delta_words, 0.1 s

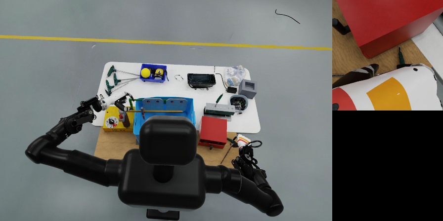R 437 1205 468, -46 80 39, 61 -4 80, 30, tips -41 126 185, -43 177 203, -47 126 145, -65 132 133, -87 137 128. L -169 935 576, 87 49 -9, 15 -7 99, 41, tips 36 100 196, 38 176 208, 41 119 149, 61 124 139, 84 127 136. Camera 1284, 1 87 50, 100 -2 0

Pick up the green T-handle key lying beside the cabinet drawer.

R right 1 down 13 away 17 tipnear 2 cw 2 tipright 1 open 8t500500500i500500500l500500500 L up 3 away 1 tipaway 0 open 8t500500500i500500500
